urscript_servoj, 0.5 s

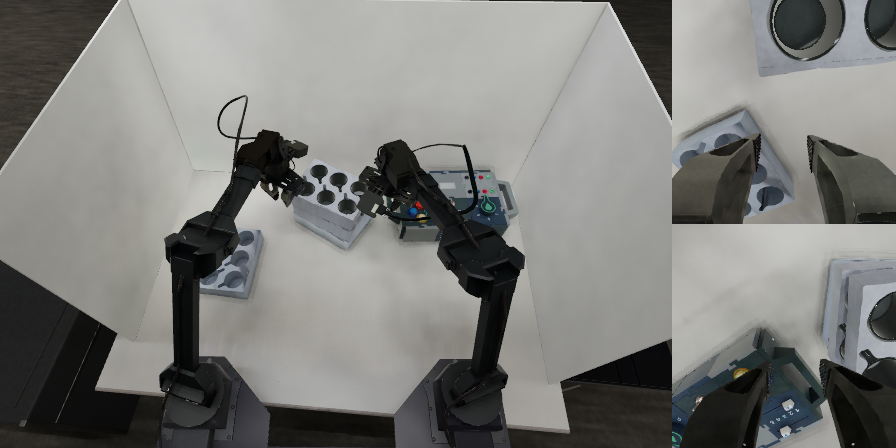R joints 19 23 -13 -2 79 -126, 446 -139 232, 2 0 -100, 56 83 1, 36. L joints -17 36 -31 0 88 16, 489 141 203, -7 1 -100, -56 -83 3, 36. Camera -104 -24 1030, 53 2 -85, 0 -100 -2
servoj([0.3261, 0.3964, -0.2199, -0.0310, 1.3760, -2.1939]) # right
rq_move(120) # right
servoj([-0.2897, 0.6218, -0.5394, -0.0058, 1.5405, 0.2874]) # left
rq_move(119) # left

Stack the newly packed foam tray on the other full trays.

servoj([0.3353, 0.3948, -0.2177, -0.0305, 1.3749, -2.1937]) # right
servoj([-0.3056, 0.5783, -0.5478, -0.0065, 1.5222, 0.2694]) # left
